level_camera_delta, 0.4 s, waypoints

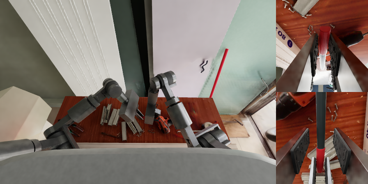R 70 735 366, 0 100 -1, -20 -1 -98, 32. L 17 742 378, 49 86 -10, 20 0 98, 14. Base. Head 0 52. Camera 855, 0 79 61, 100 0 0

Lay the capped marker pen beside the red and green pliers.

R552454501500495501499 L354500547501486501486 B500500500 E500500
